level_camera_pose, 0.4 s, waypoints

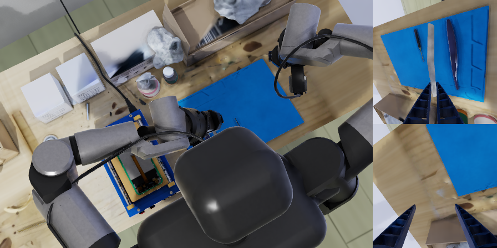R 294 1233 394, 18 98 10, -98 19 -8, 69. L 65 1271 219, 39 91 15, -86 42 -29, 8. Camera 1381, 0 99 17, 100 0 0
R573808348518598510402519492069 L516818305539591515414542471008

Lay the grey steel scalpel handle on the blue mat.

R573808348518598510402519492070 L524827306534593517416538460000
